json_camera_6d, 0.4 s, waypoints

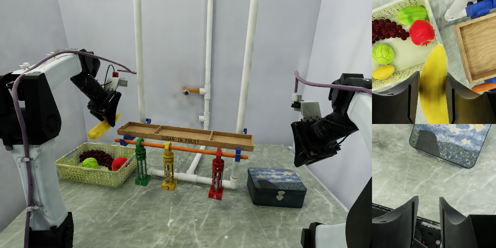R 320 100 561, -17 47 87, 97 -9 24, 25. L -280 -10 746, 32 58 75, 85 18 -49, 30. Camera 520, 0 -94 -35
{"right": {"position": [0.320, 0.100, 0.561], "rotation": [-0.196, -0.879, 0.434, 0.965, -0.095, 0.244], "gripper": 0.025}, "left": {"position": [-0.280, -0.010, 0.746], "rotation": [0.420, -0.795, 0.438, 0.851, 0.178, -0.494], "gripper": 0.030}}

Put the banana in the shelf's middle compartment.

{"right": {"position": [0.319, 0.100, 0.561], "rotation": [-0.196, -0.879, 0.435, 0.965, -0.094, 0.244], "gripper": 0.025}, "left": {"position": [-0.222, -0.045, 0.705], "rotation": [0.615, -0.782, 0.098, 0.587, 0.372, -0.719], "gripper": 0.023}}
